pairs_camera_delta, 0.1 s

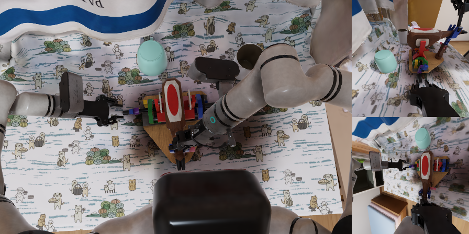R 19 65 733, -43 41 81, 88 -1 47, 11. L -172 -15 938, 70 6 71, 11 97 -20, 29. Camera 964, 0 -20 -98

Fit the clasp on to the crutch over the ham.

R: position x=+8 y=-1 z=+5 rotation rx=-1.1 ry=-5.5 rz=+3.0 grip=-11 | L: position x=+0 y=+0 z=+0 grip=+1
